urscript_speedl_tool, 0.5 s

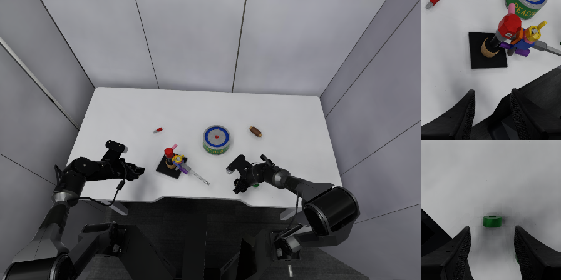R 146 885 311, -19 97 18, 70 0 72, 46. L -245 758 310, 45 82 36, 86 -29 -42, 36. Camera 936, 2 87 49, 100 -2 0

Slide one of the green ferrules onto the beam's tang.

speedl(in_tool([0.003, 0.003, 0.027, 0.00, 0.00, 0.00]), a=5) # right
rq_move(134) # right
speedl(in_tool([0.000, 0.000, 0.000, 0.00, 0.00, 0.00]), a=5) # left
rq_move(165) # left
